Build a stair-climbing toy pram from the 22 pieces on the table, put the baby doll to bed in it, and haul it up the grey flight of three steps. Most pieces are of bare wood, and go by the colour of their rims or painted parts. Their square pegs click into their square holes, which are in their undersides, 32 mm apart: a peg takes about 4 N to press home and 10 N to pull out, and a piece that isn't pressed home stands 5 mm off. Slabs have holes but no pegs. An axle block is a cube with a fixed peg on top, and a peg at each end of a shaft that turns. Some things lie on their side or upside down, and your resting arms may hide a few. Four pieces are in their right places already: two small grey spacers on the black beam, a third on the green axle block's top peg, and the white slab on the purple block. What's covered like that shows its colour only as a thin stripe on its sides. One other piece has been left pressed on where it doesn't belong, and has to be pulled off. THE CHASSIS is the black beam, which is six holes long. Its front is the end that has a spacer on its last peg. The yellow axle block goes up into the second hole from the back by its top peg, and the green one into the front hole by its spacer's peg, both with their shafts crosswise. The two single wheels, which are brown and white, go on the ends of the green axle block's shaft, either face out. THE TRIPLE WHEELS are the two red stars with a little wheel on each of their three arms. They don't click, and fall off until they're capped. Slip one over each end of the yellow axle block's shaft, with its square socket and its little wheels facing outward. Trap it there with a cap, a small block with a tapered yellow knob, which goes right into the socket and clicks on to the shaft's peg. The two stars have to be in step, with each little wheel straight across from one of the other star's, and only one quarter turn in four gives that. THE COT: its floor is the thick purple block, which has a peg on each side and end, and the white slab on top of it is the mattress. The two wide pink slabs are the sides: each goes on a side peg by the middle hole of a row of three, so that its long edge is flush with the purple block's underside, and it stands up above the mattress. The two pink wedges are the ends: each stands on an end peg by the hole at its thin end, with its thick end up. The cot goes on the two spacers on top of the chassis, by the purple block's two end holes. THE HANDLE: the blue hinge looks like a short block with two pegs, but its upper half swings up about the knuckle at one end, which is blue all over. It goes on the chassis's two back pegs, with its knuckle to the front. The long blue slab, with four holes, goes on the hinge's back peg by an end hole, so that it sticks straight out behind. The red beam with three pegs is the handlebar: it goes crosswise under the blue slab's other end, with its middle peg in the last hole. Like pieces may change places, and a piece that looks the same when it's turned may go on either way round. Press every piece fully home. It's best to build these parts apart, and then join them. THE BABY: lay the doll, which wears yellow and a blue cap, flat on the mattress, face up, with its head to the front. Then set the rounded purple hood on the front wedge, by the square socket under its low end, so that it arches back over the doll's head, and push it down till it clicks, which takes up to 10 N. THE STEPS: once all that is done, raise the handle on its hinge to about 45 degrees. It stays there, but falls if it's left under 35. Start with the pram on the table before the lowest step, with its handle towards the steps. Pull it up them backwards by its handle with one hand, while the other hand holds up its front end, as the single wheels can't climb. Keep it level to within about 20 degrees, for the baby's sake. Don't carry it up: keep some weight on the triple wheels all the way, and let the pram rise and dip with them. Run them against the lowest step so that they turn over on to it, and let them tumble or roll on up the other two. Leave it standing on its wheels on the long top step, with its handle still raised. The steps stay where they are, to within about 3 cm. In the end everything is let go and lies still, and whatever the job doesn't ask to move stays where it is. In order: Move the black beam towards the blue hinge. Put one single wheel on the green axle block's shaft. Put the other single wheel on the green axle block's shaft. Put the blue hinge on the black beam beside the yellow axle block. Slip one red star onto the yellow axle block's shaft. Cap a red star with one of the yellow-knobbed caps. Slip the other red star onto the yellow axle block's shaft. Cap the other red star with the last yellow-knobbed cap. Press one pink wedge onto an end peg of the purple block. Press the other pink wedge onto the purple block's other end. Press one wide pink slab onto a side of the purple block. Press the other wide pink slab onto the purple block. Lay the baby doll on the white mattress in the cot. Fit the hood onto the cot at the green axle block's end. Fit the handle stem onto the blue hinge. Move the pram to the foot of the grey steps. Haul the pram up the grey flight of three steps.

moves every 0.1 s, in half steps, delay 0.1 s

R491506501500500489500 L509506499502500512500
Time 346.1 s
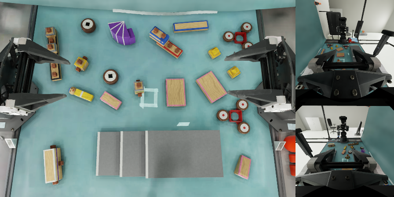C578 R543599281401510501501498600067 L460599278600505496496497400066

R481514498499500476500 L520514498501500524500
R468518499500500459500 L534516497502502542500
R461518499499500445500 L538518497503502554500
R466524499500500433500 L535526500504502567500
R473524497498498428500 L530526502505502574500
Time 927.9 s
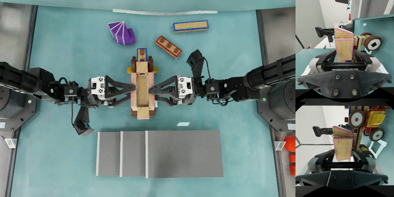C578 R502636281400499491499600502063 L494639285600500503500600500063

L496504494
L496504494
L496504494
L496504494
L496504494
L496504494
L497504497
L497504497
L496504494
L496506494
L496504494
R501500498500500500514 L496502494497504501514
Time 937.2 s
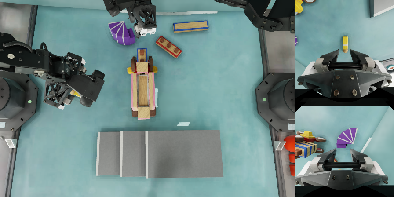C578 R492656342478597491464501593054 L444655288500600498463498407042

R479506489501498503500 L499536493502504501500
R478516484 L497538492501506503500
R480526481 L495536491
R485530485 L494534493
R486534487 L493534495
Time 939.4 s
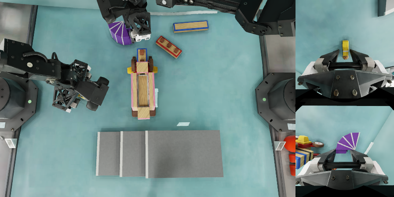C578 R488662341477597492464500593054 L444666287500600498462498408042

R498504495
R498506495
R499504497
R497502497
R497502497
hold
R498502495
R498502495
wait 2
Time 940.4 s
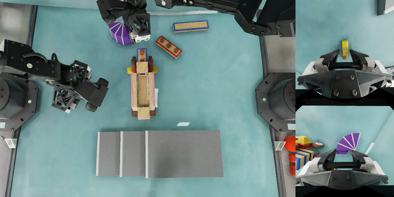C578 R488662340477597491464500593054 L444666287500600498461498408042

hold
R503504499
R505510498500498500500
R505506498
R506502496
R508500497
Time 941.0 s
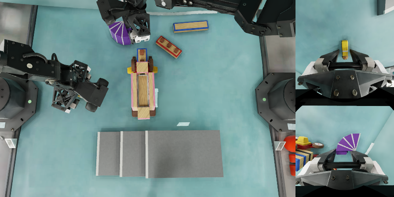C578 R487663340476597492464499593054 L444666287500600498461498408042

R506500496
R506502496
R506500496
R506500496
R505500498
R503498497
R503496499
R503498497
R503496499
R503496499
R503498499
R503496499
R503498497
R503496499
hold
R503498499502498501460 L500500500500500500460
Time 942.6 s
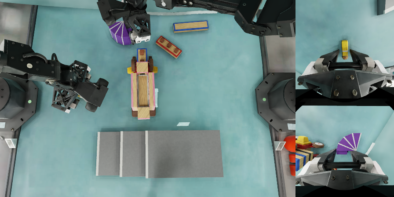C578 R488663340477597491464500593054 L444666287500600498461498408042

R503496499502498501460 L501498498500500500460
R503496499502498501460 L500500500500500500472
R503496497502498501462 L500500500500500500480
R503496499502498501462 L500500500500500500480
R503496499500498500462 L500500500501500498480
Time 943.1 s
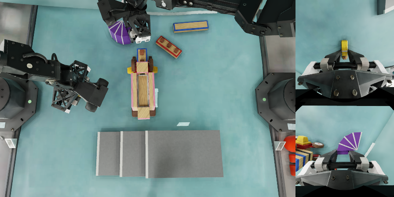C578 R488663340477597492464499593038 L444666287499600498461498408022

R505498498
R503496499
R504496500
R504498500
R503496499
R503496499
R504496500
R502496501
R503496499
R502498501
R502498501
R502496501
R502496501
R502496501
R502472501
R503450499
R500420504508510508490
R497394512517520516490
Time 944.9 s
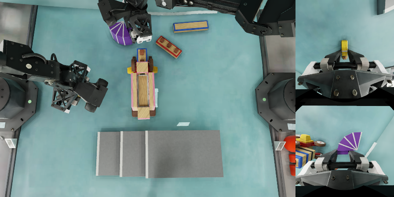C578 R489660339478597491464500593038 L444666287500600499460499408022

R503404508526530526490 L503476499
R512426503532536533490 L503452499499498502490
R522442494528536540490 L539424499500476500490
R528444486526532546490 L575406502501454498490
R538442477522526551490 L600392499499434497490
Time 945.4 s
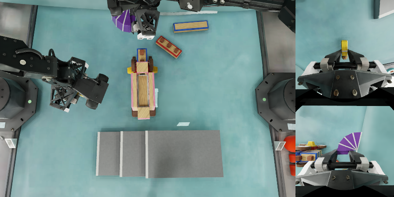C578 R491645340460590515489479597038 L446658287499600499470498405022

R542444463519520552490 L610384497499424497490
R551446448511514555490 L608380496500418500490
R555450432506506557490 L605374494500416500490
R566454417499500558490 L595384492500416500490
R573458405495494559490 L587392489499414497490
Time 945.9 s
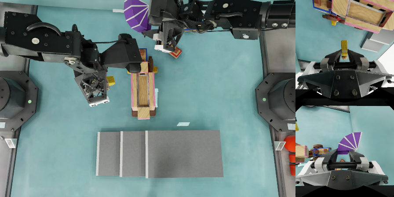C578 R503631328428562530515471595038 L472630285501600498540498409021

R581468396485488555490 L581420489499414497490
R586478384483478551490 L579442488498414499490
R582490389484476543490 L578464485500416500490
R579496397481478535490 L575474486500416500490
R566504415480480526490 L569482486501424498490
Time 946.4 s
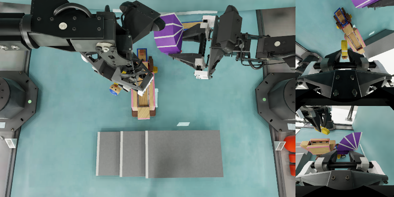C578 R519623307408534518514487598038 L488620283501600498587498451021

R558508429482482521490 L562486487501430498490
R543514449486486512490 L550492489501442498490
R534516460488488508490 L541494489501450498490
R519518476491492501490 L527504492501470498490
R507520488494496498490 L516514498499486497490
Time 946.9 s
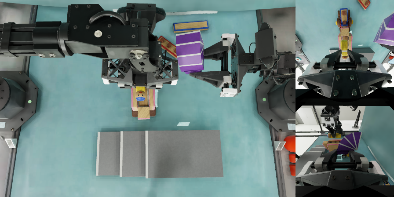C578 R529620294402520504504498600038 L500621281501600499600499502021

R502520496 L510510502
R502522496 L504502502
R501522498498500495490 L500498504
R501522498498500495490 L498498504
R500522496496498494490 L498496504
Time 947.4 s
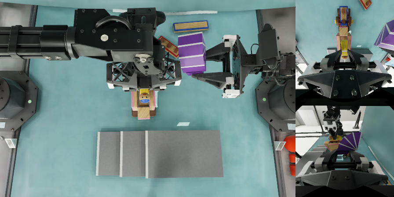C578 R530620294402519504504499600038 L502622281502600498600498503021

R502522496498498495490 L500494504
R501522498498498495490 L500494504
R501522498498500495490 L500494504
R501522498498500495490 L501494503
R501522498496500494490 L499494502
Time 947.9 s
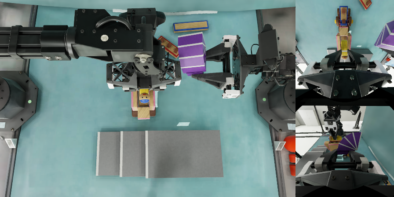C578 R530620294402519504504499600038 L501623281502600498600498503021

R499522497496498494490 L500494504
R499522497498498495490 L500494504
R499522497498498495490 L500494504
R501522498498500495490 L500494504
R500522500496500494490 L501494503
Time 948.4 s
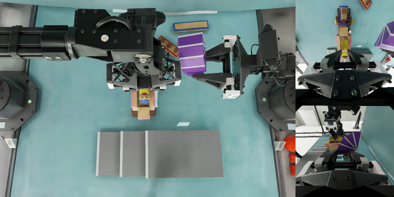C578 R530620293402519504504499600038 L502623281502600498600498503021

R501522498496500494490 L501494503
R501524498499498493490 L501494503
R501522498498498495490 L501494503
R499522497496498494490 L500494504
R500522500496500494490 L501494503
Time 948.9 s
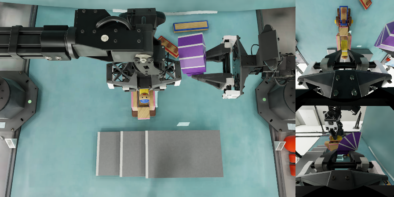C578 R530620293402519503503498600038 L502623281502600498600498503021

R500524500496500494490 L501494503
R499522502498500495490 L501494503
R500522500496500494490 L501494503
R500522500496500494490 L501494503
R500522500496500494490 L500502504
R500522500498500495490 L499508506503502499490
R500524500498500495490 L498514506
R500522500496500494490 L498516506500504500490
R498522499496498494490 L498516506
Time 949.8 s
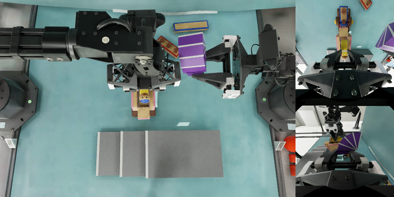C578 R530620293402519504504499600038 L501625281502600498600498503021

R501524498499498493490 L495518507
R500522500498500495490 L497518507
R499522502498500495490 L497518507500504500490
R499522502496500494490 L496510509
R500522500496500494490 L499504508
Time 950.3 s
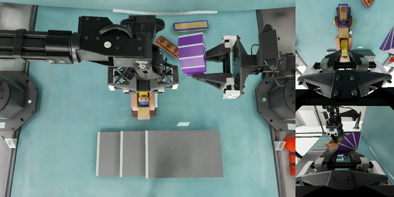C578 R530620293402519504503499600038 L501629281502600498600498501021

R500522500498500495490 L499500508
R499524502496500494490 L499498508
R500524500498500495490 L501498509
R500522500499500493490 L498498510
R500522500496500494490 L499498508
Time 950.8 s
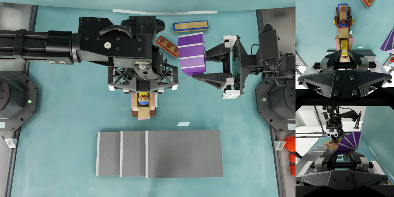C578 R530620293402519504504499600038 L501629281502600498600498500021

R501522498496498494490 L499496508
R499520497498498495490 L498498510
R498520499 L499498508
R500520500 L499498508
R499520502498500495490 L499498508
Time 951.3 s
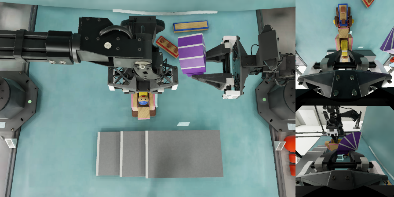C578 R530620293402519503503499600038 L501629281502600498600498500021

R499522502496500494490 L499498508
R500522500496500494490 L499498508
R499520502498500495490 L499500513
R499522502496500494490 L499500517499496502490
R499522502498500495490 L498500514
R501522503498500495490 L499500513
R499520502498500495490 L500498511500500500516
R499522502496500494490 L501498507500500500516
R499520502496500494490 L499498508500500500512
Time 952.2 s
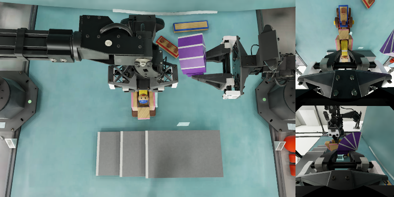C578 R530620293402519503503499600038 L501629282501600498600499501029

R499522502498500495490 L501498509
R500522504496502494490 L501496507
R498520504496502494490 L501496509
R501522503498500495490 L501498509
R499520502 L501498509
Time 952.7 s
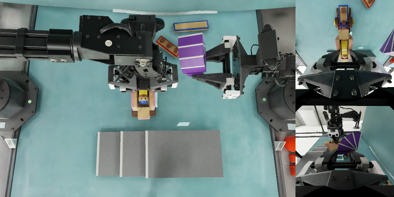C578 R530620293402519504504499600038 L501629282501600498600499501036

R500520500498500495490 L499498508
R500522500499500493490 L501498509
R501524503497500492490 L499498508
R500522500498500495490 L501498509
R499520502 L501498509
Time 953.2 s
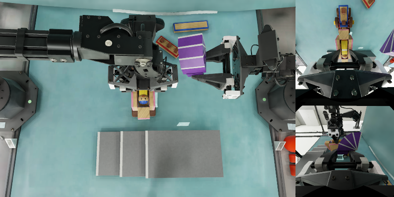C578 R530620293402520503503499600038 L501629282501600498600499501036

R499520502 L501496509
R500520500498500495490 L501496509
R501522498498500495490 L501498509
R500522500498500495490 L499498508
R499522497498498495490 L500498504
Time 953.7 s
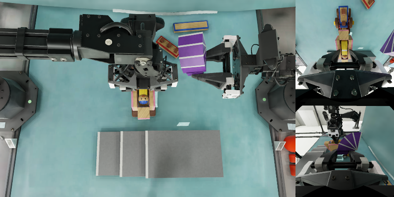C578 R530620294402519504504499600038 L501629282501600498600499501036

R499522497498498495490
R499522497498498495490
R501524498497498492490
R501522498496498494490
R499522502496500494490
